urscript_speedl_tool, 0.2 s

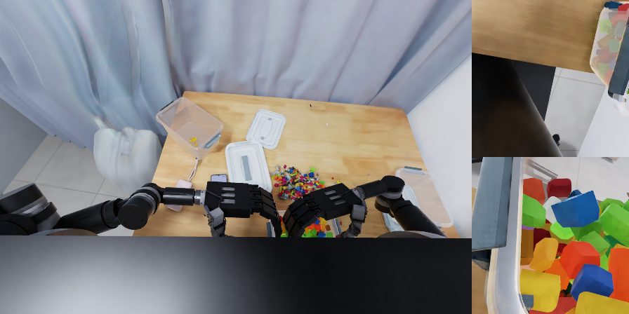R 315 765 119, -32 -4 -95, -74 64 22, 106, tips -36 85 167, 35 199 218, 31 226 194, 33 243 161. L 20 675 109, 49 5 -87, -67 -61 -41, 107, tips -30 -94 161, 30 -207 205, 24 -232 180, 23 -249 148. Base. Camera 914, 0 86 50, 100 0 0

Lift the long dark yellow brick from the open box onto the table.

speedl(in_tool([-0.002, 0.000, 0.008, -0.03, 0.02, 0.00]), a=5) # right
rq_move(24) # right
set_thumb([0.000, 0.000, 0.000]) # right
set_index([0.000, 0.000, 0.000]) # right
set_middle([0.000, 0.000, 0.000]) # right
set_ring([0.000, 0.000, 0.000]) # right
speedl(in_tool([0.000, 0.000, 0.000, 0.00, 0.00, 0.00]), a=5) # left
rq_move(33) # left
set_thumb([0.000, 0.000, 0.000]) # left
set_index([0.000, 0.000, 0.000]) # left
set_middle([0.000, 0.000, 0.000]) # left
set_ring([0.000, 0.000, 0.000]) # left
set_base([0.000, 0.000, 0.00])
